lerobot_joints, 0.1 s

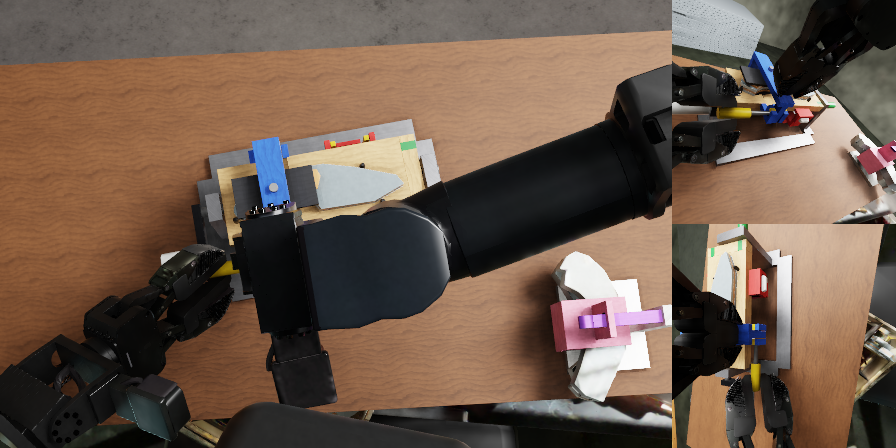R joints 82 -159 -77 -127 19 11 81, 322 48 394, 25 3 -97, -13 99 0, 0. L joints 49 65 5 -146 -16 11 -16, 303 125 345, 56 -64 -52, -73 -10 -67, 15. Camera 163 0 1266, 20 -1 -98, -6 -100 0
{"right_j1.pos": 81.7, "right_j2.pos": -158.6, "right_j3.pos": -76.7, "right_j4.pos": -126.7, "right_j5.pos": 19.0, "right_j6.pos": 10.7, "right_j7.pos": 80.6, "right_grip.pos": 0, "left_j1.pos": 48.9, "left_j2.pos": 65.1, "left_j3.pos": 5.0, "left_j4.pos": -146.0, "left_j5.pos": -15.6, "left_j6.pos": 11.3, "left_j7.pos": -16.1, "left_grip.pos": 18}

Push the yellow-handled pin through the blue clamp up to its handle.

{"right_j1.pos": 82.0, "right_j2.pos": -158.5, "right_j3.pos": -76.4, "right_j4.pos": -126.6, "right_j5.pos": 19.3, "right_j6.pos": 10.8, "right_j7.pos": 80.4, "right_grip.pos": 0, "left_j1.pos": 48.9, "left_j2.pos": 65.1, "left_j3.pos": 5.0, "left_j4.pos": -146.0, "left_j5.pos": -15.6, "left_j6.pos": 11.3, "left_j7.pos": -16.1, "left_grip.pos": 13}
